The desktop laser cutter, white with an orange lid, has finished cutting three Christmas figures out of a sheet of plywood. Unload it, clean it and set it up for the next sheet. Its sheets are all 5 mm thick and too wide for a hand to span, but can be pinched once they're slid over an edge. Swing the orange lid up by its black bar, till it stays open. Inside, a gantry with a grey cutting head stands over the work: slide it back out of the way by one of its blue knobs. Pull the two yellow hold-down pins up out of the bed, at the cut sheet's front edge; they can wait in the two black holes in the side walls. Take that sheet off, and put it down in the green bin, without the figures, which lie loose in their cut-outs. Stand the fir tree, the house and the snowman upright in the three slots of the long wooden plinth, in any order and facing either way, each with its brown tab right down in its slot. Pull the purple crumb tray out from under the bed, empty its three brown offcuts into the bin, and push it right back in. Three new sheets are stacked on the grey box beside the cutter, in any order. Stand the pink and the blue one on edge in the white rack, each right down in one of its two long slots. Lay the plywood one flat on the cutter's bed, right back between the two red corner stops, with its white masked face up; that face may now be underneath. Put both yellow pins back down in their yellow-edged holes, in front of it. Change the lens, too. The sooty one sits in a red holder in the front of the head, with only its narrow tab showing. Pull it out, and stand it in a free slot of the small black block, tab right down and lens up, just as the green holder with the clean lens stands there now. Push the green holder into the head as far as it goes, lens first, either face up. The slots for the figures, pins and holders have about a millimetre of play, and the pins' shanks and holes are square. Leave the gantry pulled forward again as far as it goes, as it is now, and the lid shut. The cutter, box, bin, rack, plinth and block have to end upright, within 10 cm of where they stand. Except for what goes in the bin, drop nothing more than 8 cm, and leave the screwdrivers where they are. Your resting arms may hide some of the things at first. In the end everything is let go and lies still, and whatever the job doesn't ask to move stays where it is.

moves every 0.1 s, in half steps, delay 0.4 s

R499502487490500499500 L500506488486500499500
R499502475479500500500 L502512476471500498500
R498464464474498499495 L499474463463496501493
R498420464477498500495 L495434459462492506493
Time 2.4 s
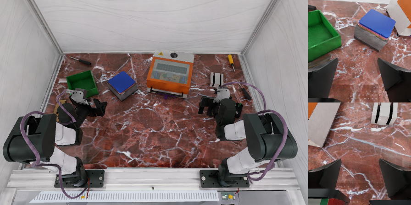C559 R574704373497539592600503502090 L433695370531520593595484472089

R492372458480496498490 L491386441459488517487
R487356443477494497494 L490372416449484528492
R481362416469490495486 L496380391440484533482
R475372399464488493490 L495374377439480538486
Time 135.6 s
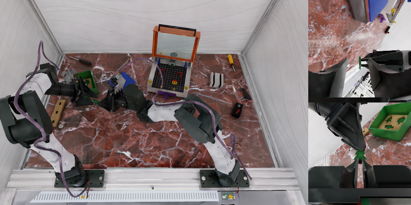C559 R439681359407512535536553577009 L433683365571564530559423526044

L500498500501500502460
L500498500500500500469
R501496502 L493502500
R500496500 L495502499
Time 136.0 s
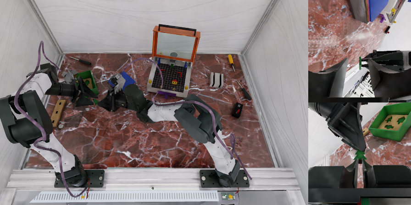C559 R439681359407512535536553577009 L433684365571564529558423526038

R501496502 L495502499
R501496502 L496502500
R501496502 L496502500
R500496500 L496502500
R501496502 L496502500
R501496502 L496502500
hold
R501496502
R501496502
R501496502
R501496502501500502526
R500496500501500502526
R500496500501500502523 L498502497
R500496500 L503496494
R518496494 L487484489503504498497
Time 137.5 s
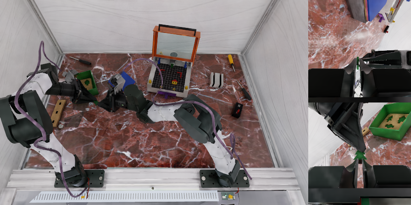C559 R439681359407513534535553577010 L434683365572563529558423526004

R535496489500502500500 L470474485505504501497
R570500494500512496500 L434474502526504517497
R599498500499522491500 L403478524544504532497
R627488530501544486500 L375490548566506554497
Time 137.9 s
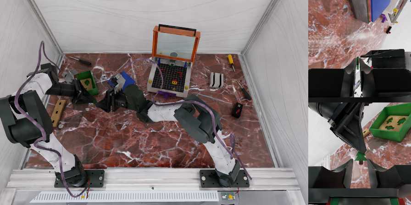C559 R439681359407511534535552578034 L433684364570566529560424526004

R643484562505562481500 L357496565584506572497
R660492583505576474506 L344498578594506586497
R675514590500584465506 L337502577594502593497
R687534585495586456508 L341504572585500594497
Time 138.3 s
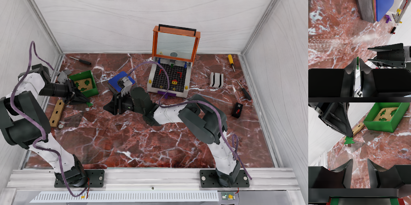C559 R447685358409516537540553575034 L426684363566568531564427523004

R693542579493588453500 L341500572580496592497
R694542574493586448505 L360494566570494584497
R697542570493586448500 L377488558563494576497
R696540566492584447500 L410494548551496558497
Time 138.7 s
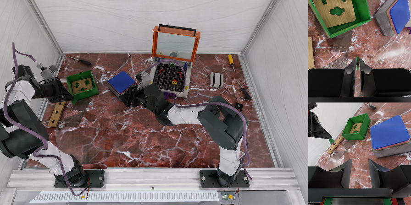C559 R467679368425518564564547561039 L406686369543572555586449499004

R693534565490582448500 L433502539539498542497
R674520560492576451500 L460516526526498524497
R654506558495568456500 L479534515513500511497
R625514547494556462500 L489528509509500504497
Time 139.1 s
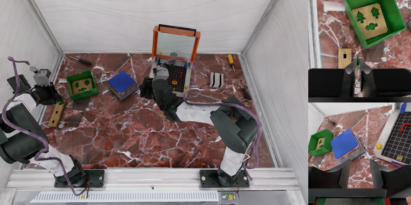C559 R492680382461528588589534529045 L387693374516565574599485493004

R607532537491548466500 L492512510509500504497
R575554521488534472500 L490494511512500505497
R549566508491522480500 L490490511512500505497
R528572497490512483500 L493492509509500504497
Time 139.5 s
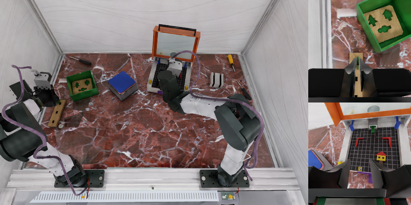C559 R518679396504530595598517490045 L381698376506560580600500493004

R518572492490506487500 L495494507508500502497
R516556488491506489500 L495494507508500502497
R517542485492504491500 L497494506507500500497
R519534484492504491500 L499496505
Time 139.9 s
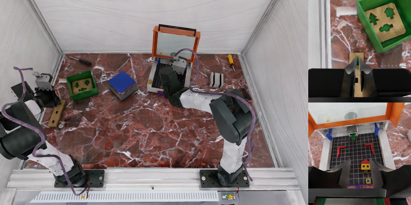C559 R528684401522531593596508475045 L381699377506559581600500493004

R518534483492504491500 L502498503
R519534482491504489500 L505500501
R519536482489504490500 L506502499
R516532484489504490500 L506502499
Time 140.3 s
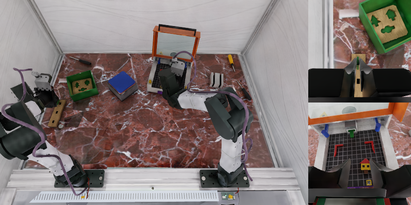C559 R528688402523531592596506474045 L380699377504557582600503493004

R512524488493502492500 L506502499
R508518490494502494500 L503502498
R505512493495500496500 L503504498
R501506497 L503504498
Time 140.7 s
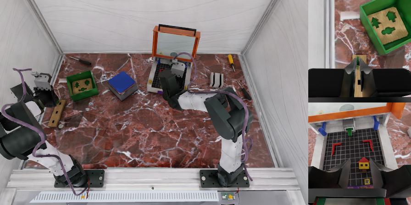C559 R529689401524531592596505473045 L379698378504556583600504493004

L502502499
L502502499
hold
hold
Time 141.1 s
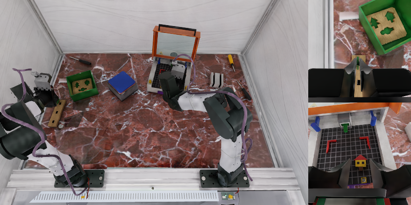C559 R530692400526533591596502472045 L380698378505555583600503492004

R498506501497500499500 L502508496497500499497
R498516501 L502514496495500499497
R498516501 L502522496494500497497
R497510502 L504526495493500495497
R497500502 L504524495494500497497
R497500502 L504520495494500497497
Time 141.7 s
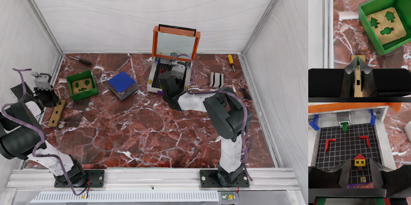C559 R530692400526533591596501472045 L380698378505555583600502493004

R497500502 L502512496
L502510496
R497500502 L502506499
R497500502 L502504499
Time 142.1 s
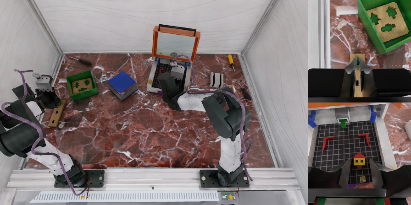C559 R531694399527534590596499472045 L380702377506558581600500493004

R497500502 L502504499
L502504499
hold
L502504499
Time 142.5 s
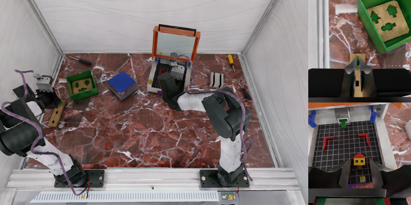C559 R531694399527534590596499472045 L380703377507558581600499493004

L502504499
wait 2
L499504498
L498504497
R498500501500500500460 L499502498497500499536
R498500501500500500460 L499504498497500499536
R498500501498498501468 L500502500498500501530
R498500501498498501476 L492488507505500504500
R499502498497498499476 L488464514512500509500
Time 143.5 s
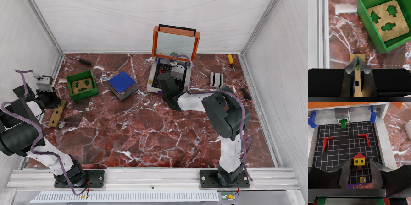C559 R531694400527534590596500472045 L380703377507558581600499493004

R501504497496498498476 L486448515516500511500
R501488495495500496490 L488424519521500516500
R502472492493500495490 L486402520526500520500
R495444491495496499490 L486402520526500520500
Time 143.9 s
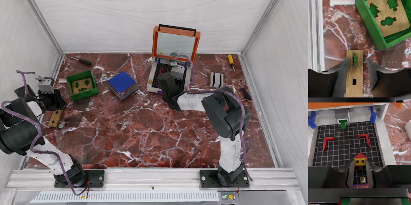C559 R531694400527534590596500471025 L382706375509562578600495493038

R489418493500494504490 L487416517522500517500
R462408483509484516490 L492450510513500511500
R437400479516474528490 L498470504507500505500
R397412454520458537490 L519480489495504491500
R371432430519444544490 L542484473485506479500
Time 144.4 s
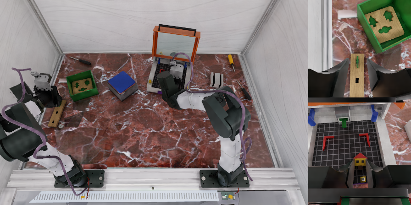C559 R530694399527537589596496473025 L381697377505556583600502493038

R352450406519432549490 L577472450469508458500
R339448400520426553490 L607460433458512441500
R334438395522424557490 L635440418448512424500
R332428395523422559490 L659434407439514413500
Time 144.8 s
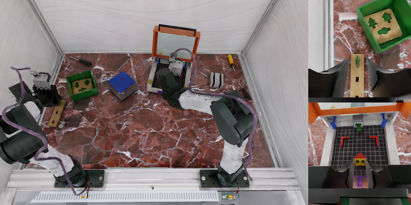C559 R524685397515537592598505482025 L381695376505556583600502493038

R334422391524420558490 L669434401431512406500
R337422387524418558490 L672432397426508402500
R343430386522418554490 L668434399422504402500
R348448383519420549490 L665440401418500404500
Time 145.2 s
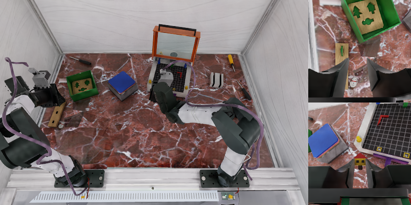C559 R499687380472535589595526520025 L391690369522568570597477493038

R365466389516426539490 L648444413423496413500
R378462398514432536490 L633444427432494424500
R395448420516444535490 L614460454448492440500
R407432436517454537490 L603476474463494452500
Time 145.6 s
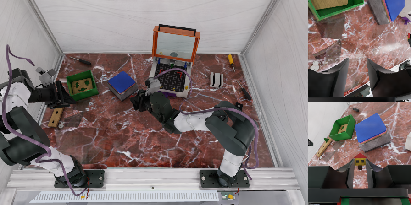C559 R476682365434520573572543554025 L411681358551572546581441502038

R430434455516466532490 L588496483475496466500
R448442466515476526490 L574512484484500477500
R467446480514486520490 L547506493493498483500
R480446486513492518490 L528498500500498488500
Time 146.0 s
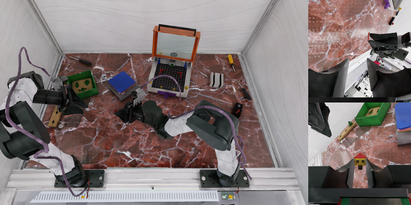C559 R459687351414513549548550572025 L428677349571565526560424524038

R488448491512494516490 L517488502503496489500
R490450494511496515490 L516488500503498489500
R490452494511496515490 L517488497503498489500
R491452496511498515490 L516488495503500489500
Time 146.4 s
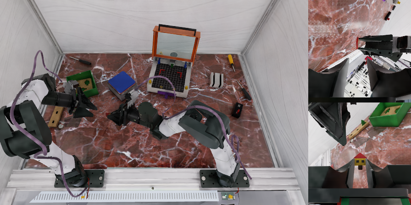C559 R452686347408507539537552577025 L437679347576562519555423532038

R492456498510498513490 L515488494501500490500
R494464497508498509490 L511490496501500495500
R496474498506500506490 L507492496
R499484498 L503498498
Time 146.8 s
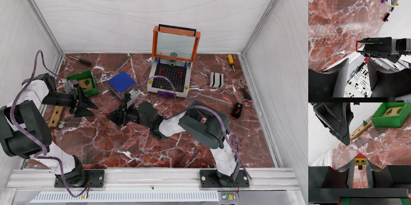C559 R452685346408506538536552578025 L437679348577561520554422532038

R502488499
R503492501
R504492502
R504492502
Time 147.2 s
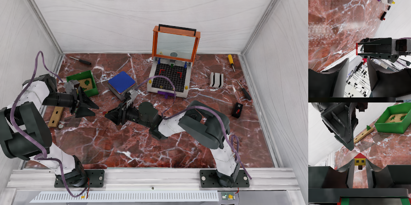C559 R450681346407500537532551580025 L439678347579558521551420531038

R504494502
R504498502
R504504502
R504508502
R503508501
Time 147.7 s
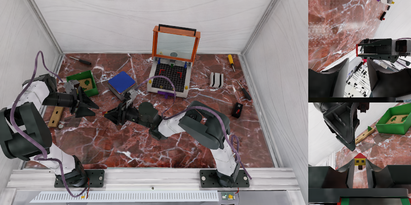C559 R450680345407499537531551580025 L440677347579558521551420531039

R503508501
R503508501
R503508501 L509510507500500500500
R503508501 L518516515503498501500
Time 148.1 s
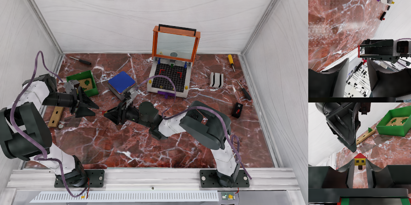C559 R450679345407498537531550581025 L440677347579558521551420531039

R503508501 L529524518
R503508501 L533524517
R503508501 L531520514502500499500
R503508501 L530516508
R502508499 L518506508
R502508499 L509502507
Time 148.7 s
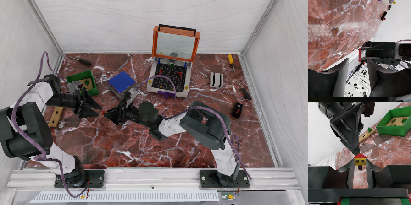C559 R450679345407498537531550581025 L442680348579558520551420531039

R500506500 L501492509
R501504502 L498492508506498499500
L499492505
L500492504
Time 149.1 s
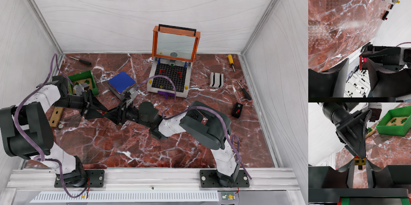C559 R450679345407498537531550581025 L447684348579558518551420533039

L499492503
L499492503
L500492500
L500496500
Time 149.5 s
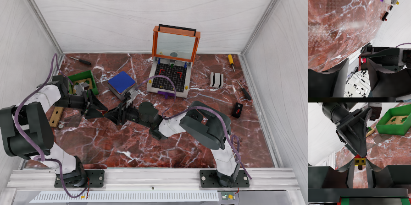C559 R450679345407499537532550581025 L447684348579558519551420532039

hold
hold
hold
hold
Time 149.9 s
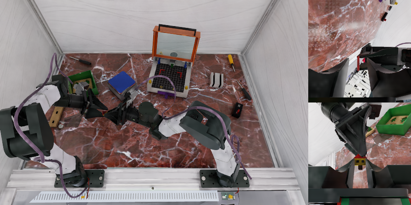C559 R450679345407499537532550581025 L448683349579558520551419531039

L500500500500502500461
L500500500500502500461
L500500500498500501475
hold
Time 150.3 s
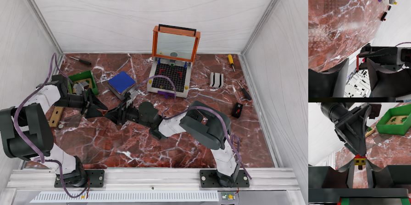C559 R450679345407499537532550581025 L448683349580557520550419531039

hold
hold
R500502500500500500526
R500502500500500500526
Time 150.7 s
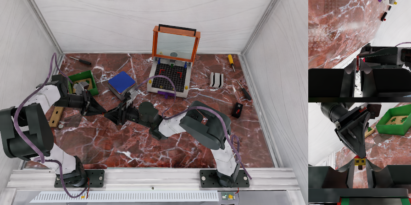C559 R450679345407499537532550581025 L448683349579557520550419531004

R499498498501498502524 L500500496498502501497
R499496498 L500500493
R520496491 L483492487499504503497
R541494483 L463484485503506505497
R554498478 L429488498520508518497
R558482480503500505500 L399494513536508530497
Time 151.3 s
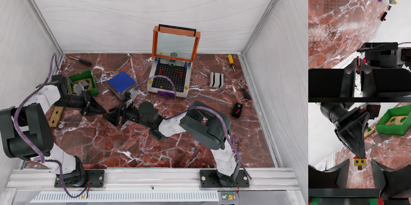C559 R450679345407499538532550580050 L448683349580557520550419531004

R537472492505502509500 L366516532554508552497
R519470496505500509500 L347534543566510568497
R503468501506498510500 L330540551572510583497
R500474500505498509500 L316538562576510594497
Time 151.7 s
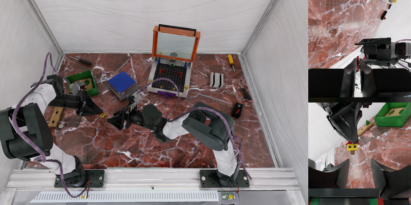C559 R455683342407503537533551579050 L444681347580557520551419530004

R500474500505498509500 L307530567575506604497
R500476500505498509500 L304526569570504607497
R500478500504498507500 L315528560558500603497
R500484500503498505500 L322526553549496599497
